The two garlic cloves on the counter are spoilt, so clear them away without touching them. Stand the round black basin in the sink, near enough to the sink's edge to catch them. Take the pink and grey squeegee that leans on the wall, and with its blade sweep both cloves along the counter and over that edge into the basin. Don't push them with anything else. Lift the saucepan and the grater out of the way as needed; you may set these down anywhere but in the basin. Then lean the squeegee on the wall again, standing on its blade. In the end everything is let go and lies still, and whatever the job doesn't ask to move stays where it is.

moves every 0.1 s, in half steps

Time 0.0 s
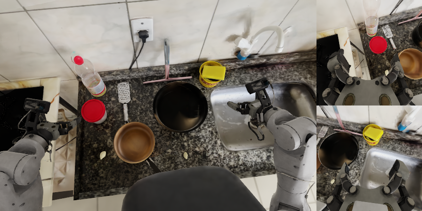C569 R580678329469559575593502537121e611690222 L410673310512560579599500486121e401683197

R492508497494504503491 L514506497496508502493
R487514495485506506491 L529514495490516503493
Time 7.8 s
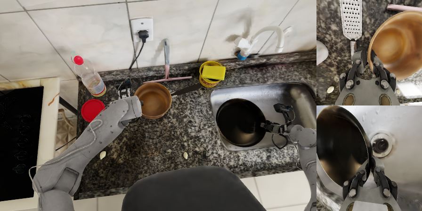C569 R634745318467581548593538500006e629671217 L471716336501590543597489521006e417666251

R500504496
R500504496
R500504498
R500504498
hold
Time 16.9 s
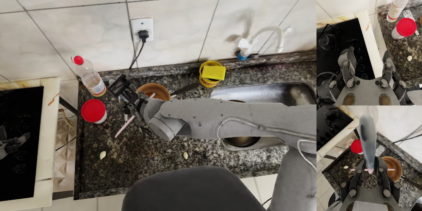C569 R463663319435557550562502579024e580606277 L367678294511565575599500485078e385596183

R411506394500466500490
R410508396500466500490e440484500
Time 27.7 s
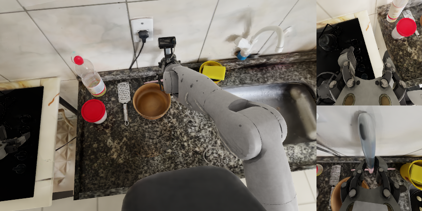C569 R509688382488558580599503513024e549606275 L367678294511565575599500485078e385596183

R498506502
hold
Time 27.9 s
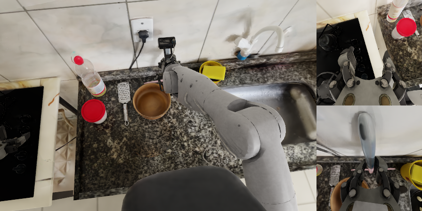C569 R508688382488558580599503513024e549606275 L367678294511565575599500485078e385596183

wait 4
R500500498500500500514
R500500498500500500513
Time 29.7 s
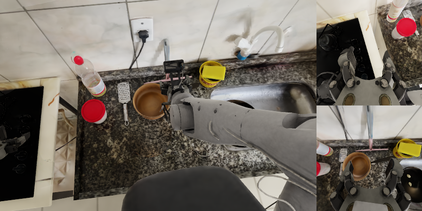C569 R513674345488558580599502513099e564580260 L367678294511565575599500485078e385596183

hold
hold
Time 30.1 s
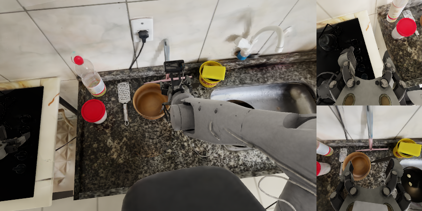C569 R513674345488558580599502513099e565580260 L367678294511565575599500485078e385596183

hold
hold
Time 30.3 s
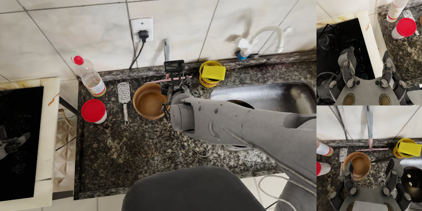C569 R513674345488558580599503513099e565580260 L367678294511565575599500485078e385596183

hold
hold
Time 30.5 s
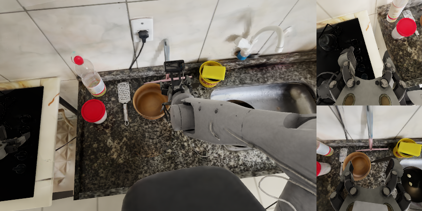C569 R513673345488558580599503513099e565580260 L367678294511565575599500485078e385596183

hold
hold
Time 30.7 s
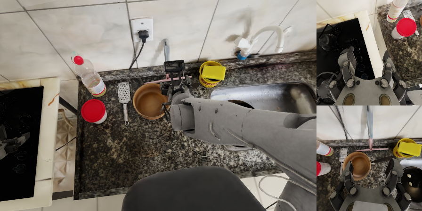C569 R513673345488558580599503513099e565580260 L367678294511565575599500485078e385596183

hold
hold
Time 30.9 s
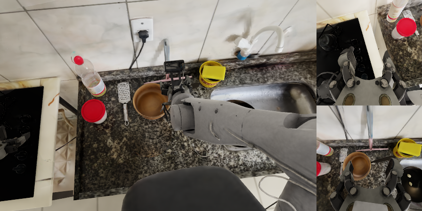C569 R513673345488558580599503513099e565580260 L367678294511565575599500485078e385596183

done
